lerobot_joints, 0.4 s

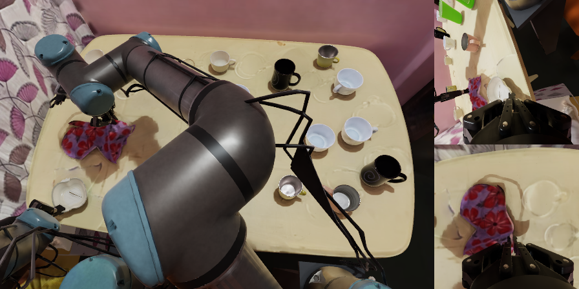R joints 136 -40 63 -113 -90 -220, 448 411 26, 0 0 -100, 100 -7 0, 9. L joints 152 -90 156 -162 -126 -6, 154 488 34, 56 -20 -80, -73 34 -60, 1. Camera 75 9 746, 39 7 -92, 9 -100 -4
{"right_j1.pos": 136.3, "right_j2.pos": -40.0, "right_j3.pos": 62.6, "right_j4.pos": -112.5, "right_j5.pos": -89.8, "right_j6.pos": -219.6, "right_grip.pos": 10, "left_j1.pos": 152.4, "left_j2.pos": -89.7, "left_j3.pos": 155.8, "left_j4.pos": -162.0, "left_j5.pos": -126.5, "left_j6.pos": -5.6, "left_grip.pos": 1}

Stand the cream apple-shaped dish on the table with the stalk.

{"right_j1.pos": 136.3, "right_j2.pos": -40.0, "right_j3.pos": 62.6, "right_j4.pos": -112.5, "right_j5.pos": -89.8, "right_j6.pos": -219.6, "right_grip.pos": 0, "left_j1.pos": 152.3, "left_j2.pos": -87.9, "left_j3.pos": 156.2, "left_j4.pos": -164.0, "left_j5.pos": -126.5, "left_j6.pos": -5.7, "left_grip.pos": 0}
